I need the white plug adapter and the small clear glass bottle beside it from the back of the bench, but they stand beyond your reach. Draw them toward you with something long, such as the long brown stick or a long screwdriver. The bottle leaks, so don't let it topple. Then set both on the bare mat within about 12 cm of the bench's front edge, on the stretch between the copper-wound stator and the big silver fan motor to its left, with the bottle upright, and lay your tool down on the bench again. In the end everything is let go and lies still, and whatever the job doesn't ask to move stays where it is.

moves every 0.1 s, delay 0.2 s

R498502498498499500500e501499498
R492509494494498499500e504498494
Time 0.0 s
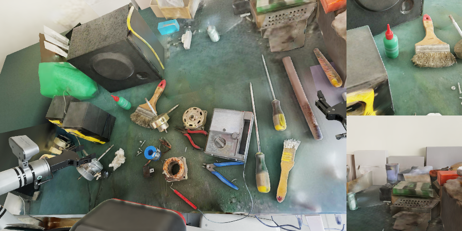C557 R538643314489527596599501511064e512634198 L349643295529582549586500449065e338615223

R487517486489497498500e506496487
R484525478485497498500e508494482
R485530471482498497500e510492479
R487531466480500496500e511490477
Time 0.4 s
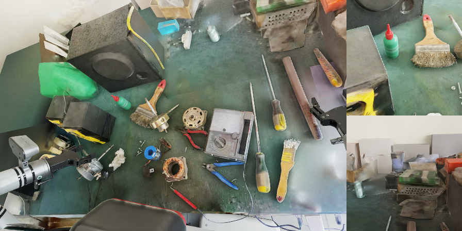C557 R534647310487537592599502514064e514633195 L349643295529582549586500449065e338615223

R492529463481501496500e510489478
R495524465484502496500e509489480
R498519471487503497500e506491484
R500511481492501497500e504494490
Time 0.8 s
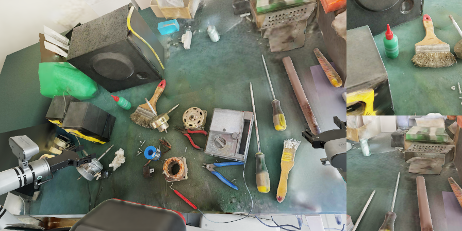C557 R529659297489559580599502513064e517629188 L349643295529582549586500449065e338615223

R502504492497500498500e502497495
R500501498
hold
hold
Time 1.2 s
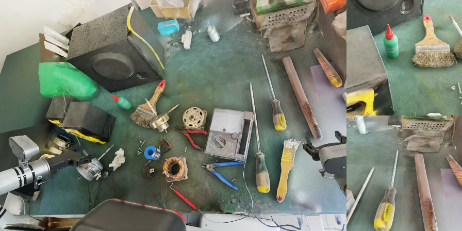C557 R529663291492567574599500511064e519627184 L349643295529582549586500449065e338615223

hold
R500506505500500500492
R500513510500500500492
R499518514500500500486
R498517515500500500490
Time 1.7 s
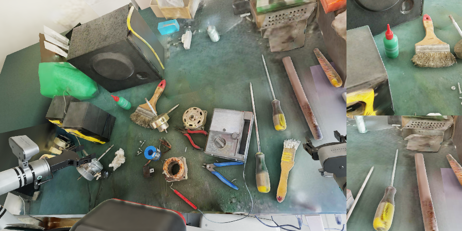C557 R529665292492567574599500511060e519628185 L349643295529582549586500449065e338615223

R498511511500500500494e506499503
R499509509e509497501
R502509508
R501509507
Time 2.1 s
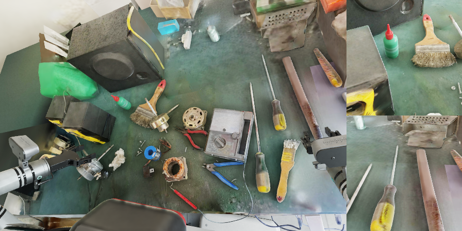C557 R528670297492567574599501511048e518629188 L349643295529582549586500449065e338615223

R499505506
R499504505
R500505505e507498500
R499506506e508497500
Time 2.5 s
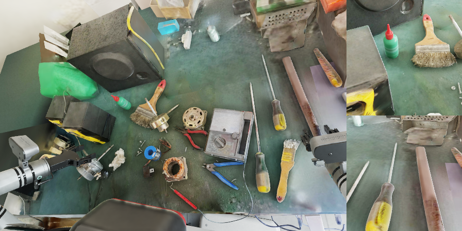C557 R528673299492567574599500510048e520629189 L349643295529582549586500449065e338615223

R501506505
R501504505
R500503503
hold
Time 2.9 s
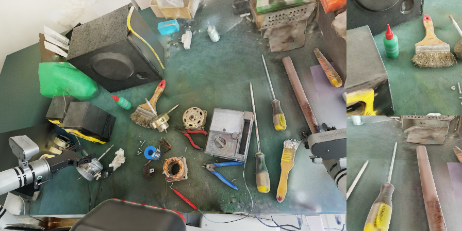C557 R528675301492567574599500510048e521629190 L349643295529582549586500449065e338615223

hold
hold
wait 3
R500500499500500500460
R500500499500500500460
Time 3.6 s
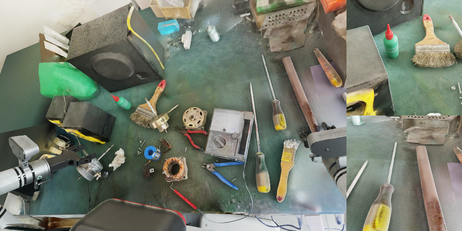C557 R528676302492567574599500511048e521629190 L349643295529582549586500449065e338615223

R500500499500500500464
R500500500500500500481
R500500500500500500481
R500500500500500500481
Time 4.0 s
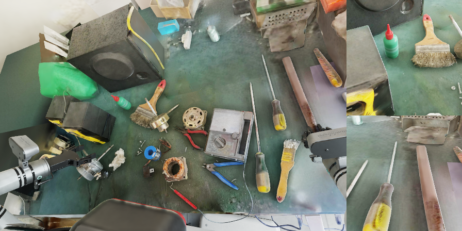C557 R528676302492567574599500511020e521629190 L349643295529582549586500449065e338615223

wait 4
R499489503
R499478505
R499464514501498498490
R498457520501496496490
R496466530502492492490
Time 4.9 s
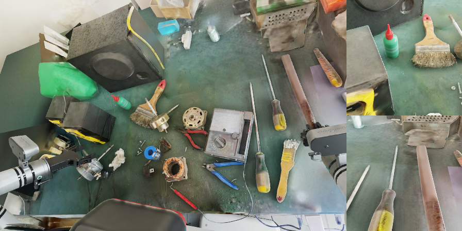C557 R527671303492568573599501511020e524629193 L349643295529582549586500449065e338615223

R496480535501489489490
R498491526500492492490
R498492528501491491490
R498497533501488489490
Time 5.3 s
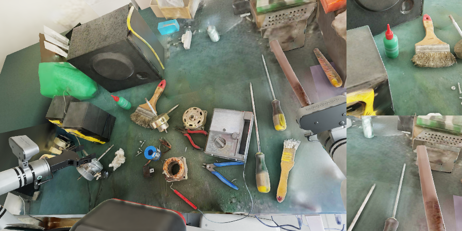C557 R525661313491568573597491521020e532627206 L349643295529582549586500449065e338615223

R497495526502491492490
R497495526502492492490
R497499532502489490490
R498496527502492492490
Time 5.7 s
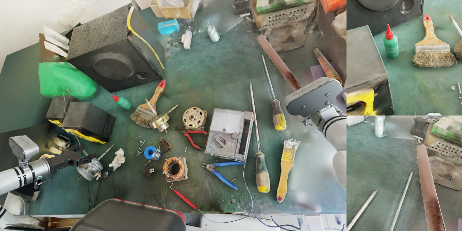C557 R524660323490569572592479533020e536624216 L349643295529582549586500449065e338615223

R498497527503492493490
R498500534503489490490
R498499528503492493490
R497496529504492493490
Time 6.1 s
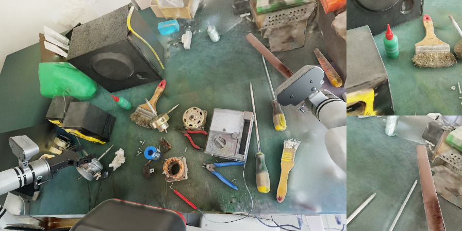C557 R523661334489568572583466545020e537621225 L349643295529582549586500449065e338615223

R498501534504490491490
R497499530504492493490
R497498526504493495490
R498500524503493495490
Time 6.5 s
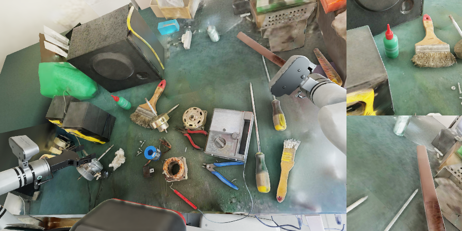C557 R522663346487567574571455553020e537618234 L349643295529582549586500449065e338615223

R499499523503494496490
R498497520503495496490
R499498514502497498490
R498497512502497498490
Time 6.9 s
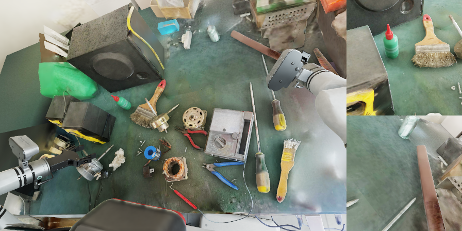C557 R521664355485565575562448558020e536615240 L349643295529582549586500449065e338615223

R499497511502497498490
R499497510502498499490
R499497509502498499490
R499498509502498499490
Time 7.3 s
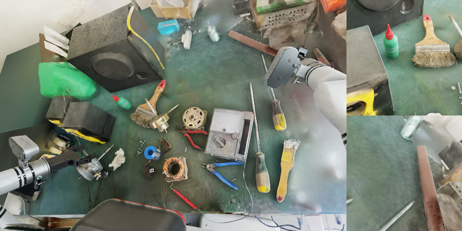C557 R520665359484564575557444560020e535613244 L349643295529582549586500449065e338615223

R498498510502498499490
R498498508
R498496505
R498497502
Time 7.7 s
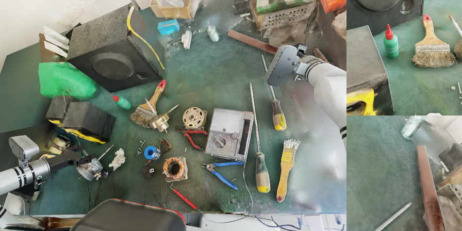C557 R521665361484563576554442561020e534612246 L349643295529582549586500449065e338615223

R499497501
R499497501
R499497501
R499497501
